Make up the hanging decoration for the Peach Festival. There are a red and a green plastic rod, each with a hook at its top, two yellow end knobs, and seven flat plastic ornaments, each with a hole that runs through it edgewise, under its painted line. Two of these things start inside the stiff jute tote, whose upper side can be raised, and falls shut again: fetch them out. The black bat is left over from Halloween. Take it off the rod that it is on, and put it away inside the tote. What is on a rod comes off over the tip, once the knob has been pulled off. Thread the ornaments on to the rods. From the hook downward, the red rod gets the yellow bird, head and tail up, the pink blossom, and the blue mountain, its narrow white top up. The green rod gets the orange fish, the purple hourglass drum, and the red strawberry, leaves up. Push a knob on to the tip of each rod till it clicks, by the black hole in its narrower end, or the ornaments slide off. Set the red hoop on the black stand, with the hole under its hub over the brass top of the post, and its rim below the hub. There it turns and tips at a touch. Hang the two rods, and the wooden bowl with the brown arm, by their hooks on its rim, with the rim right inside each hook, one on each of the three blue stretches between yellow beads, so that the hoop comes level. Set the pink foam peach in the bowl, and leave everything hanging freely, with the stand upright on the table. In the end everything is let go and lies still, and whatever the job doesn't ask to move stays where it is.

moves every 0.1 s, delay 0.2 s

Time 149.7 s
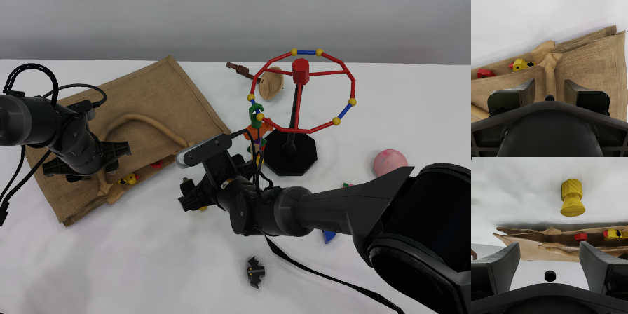C556 R485658345459565565414497449069 L435659348494597525404501471037

L497510501
L497507501
L498504500
L498502500
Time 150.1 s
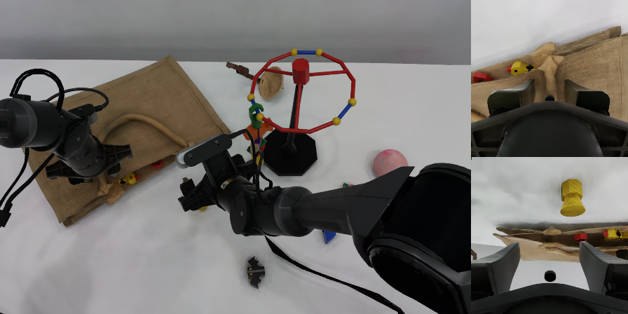C556 R485658345459565565414497449069 L435662348494597525404501471037

L498501500
L498501500
L498501500
L498501500
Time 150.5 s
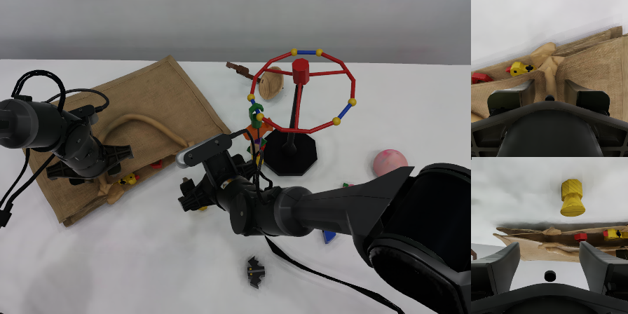C556 R485658345459564565414497449069 L435663348494597525404501471037

L499501499
hold
hold
L499501499500500500462
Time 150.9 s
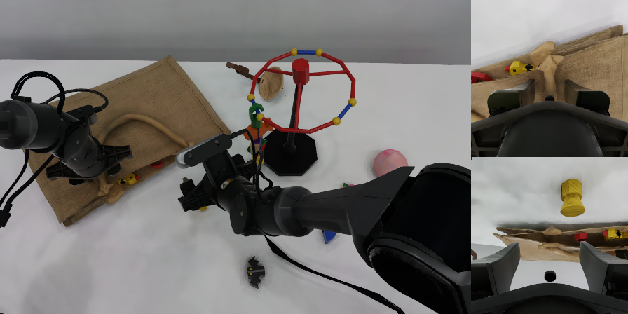C556 R485658345459564565414497449069 L435663348494596526404502471037

L499501499500500499462
L500500500500500499477
L501500500500500500488
L501500500500500500489
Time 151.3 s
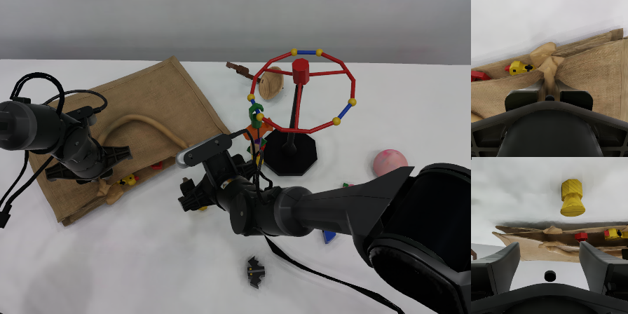C556 R485658345459564565414497449069 L435663348494596526405502470012

L500500500500500500489
L499492501497500498490
L498484503494500496490
L497477505492501495490
L498473506492500494490
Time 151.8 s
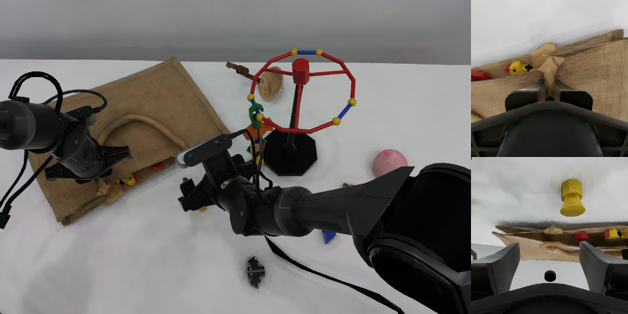C556 R485658345459564565414497449069 L435663348495597525404502471012

L497471508493500494490
L496472508492500494490
L495472509492500494490
L494473509492500494490
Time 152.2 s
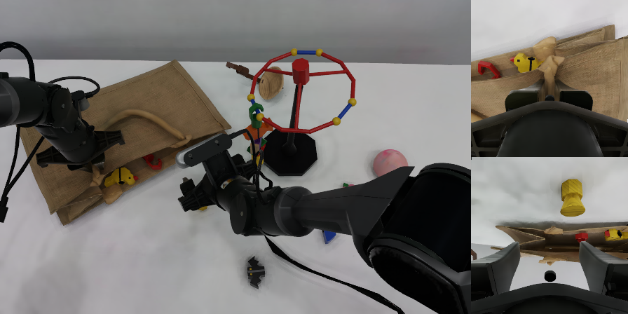C556 R485658345459564565414497449069 L434656350500599515405505471012

L497482505494500496490
L499491502497499498490
L501496500
L501497501
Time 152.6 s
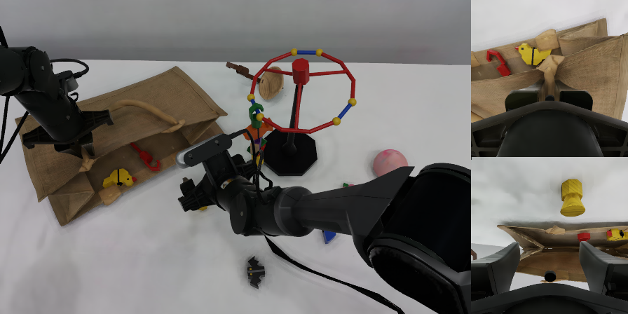C556 R485658345459564565414497449069 L431649353505600508405507471012

L501497501
L501497501
L501497502
L501498502
L501499501
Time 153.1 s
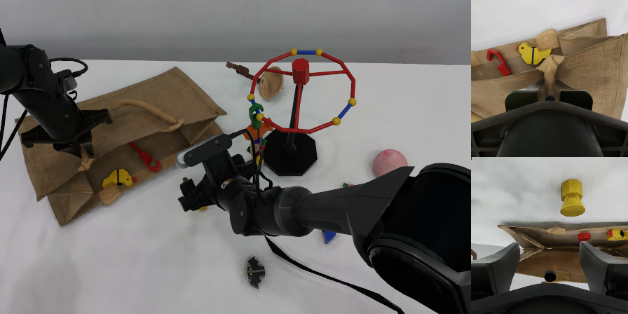C556 R485658345459564565414497449069 L431649353505600507405507471012

hold
hold
hold
R485498497498495504480
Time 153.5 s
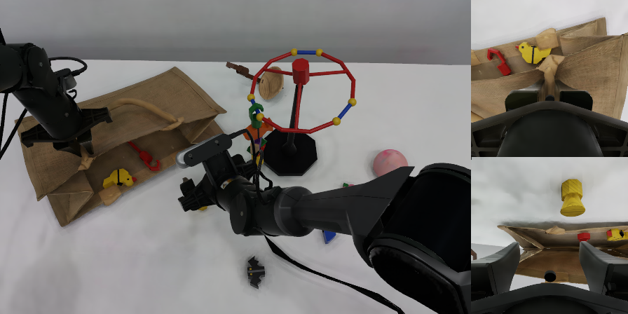C556 R485658345459564565414497449069 L431649353505600507405507470012

R470496494497490509480
R461500493494486509489
R461509492492484506500
R473515503489487495500
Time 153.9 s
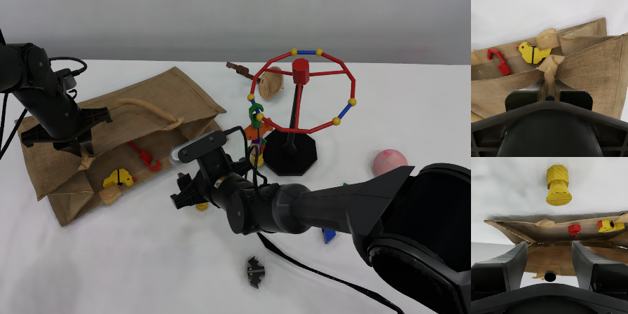C556 R478655345451561562417490445050 L431649353505600507405507469012

R485516516489491487500
R488514519492493481500
R486514515495494479500
R487519512498497483500
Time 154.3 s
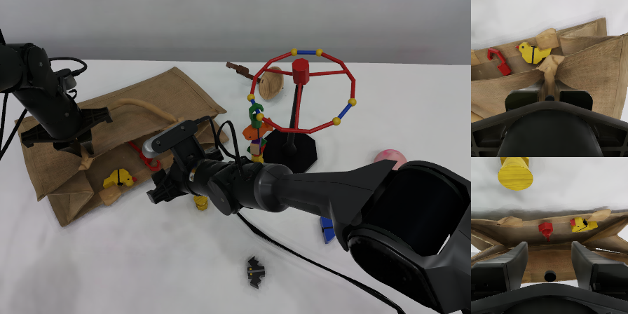C556 R467656347444567548426485434050 L431649353505600507405507469012

R489525510499498487500
R490529508498499492500
R493528509498500494500
R496524508499500496500
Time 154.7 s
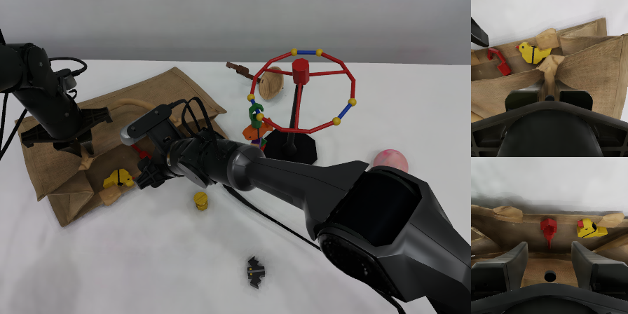C556 R461659353452576545427494432050 L431649353505600507405507469012

R497520506499499497500
R499518505499499497500
R500516505499499497500
R501516505
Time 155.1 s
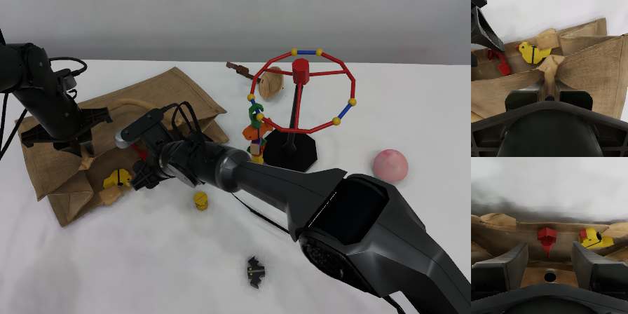C556 R458663355454577544427495432050 L431649353505600507405507469012

R501516505
R501516505
R503515505499501497500
R504512504
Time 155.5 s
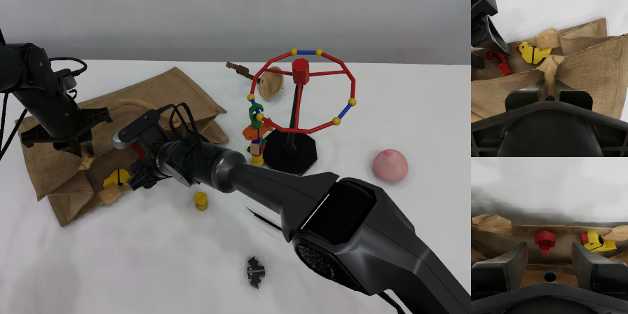C556 R456666357453577544428496431050 L431649353505600507405507469012

R505510502
R506509501
R506509501
R506509501
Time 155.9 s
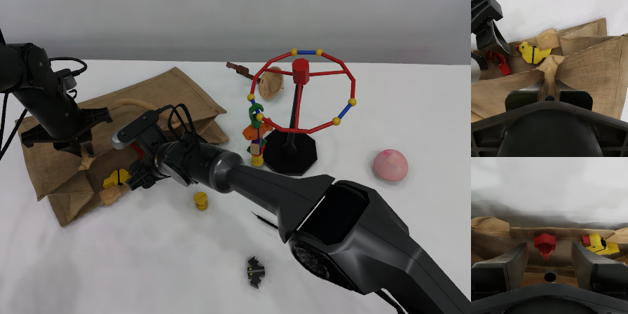C556 R456667357454577544427496431050 L431649353505600507405507469012

R505509501
R504507501
R503503502
R502500502
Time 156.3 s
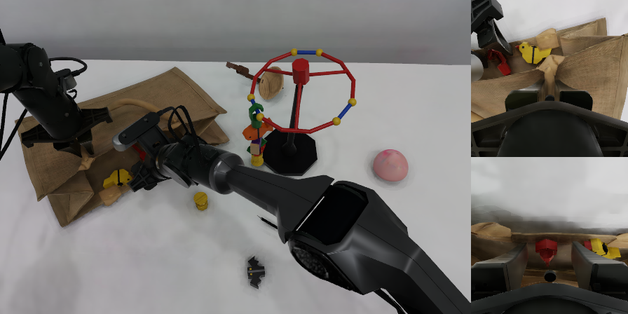C556 R457669357455578544427497431050 L431649353505600507405507469012

R501498502
R500498501
R499498500
R499498500
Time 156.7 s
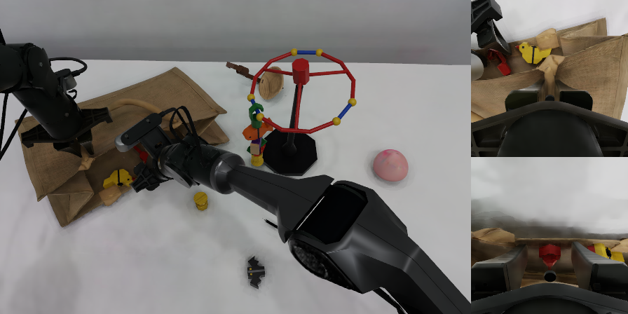C556 R457670357456579543427497432050 L431649353505600507405507469012

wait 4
R499499500500500501460
R499499500500500501460
R499499500501500501464
R499499500500500501477
R499499500500500500477
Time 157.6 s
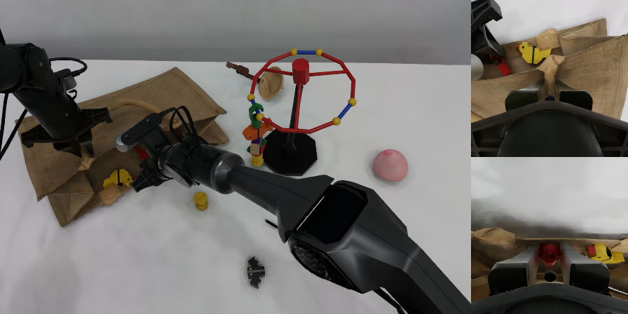C556 R457670358456578544427497432023 L431649353505600507405507469012

R500500499500500500477
hold
R509496489
R518492478
R524488472500499500490
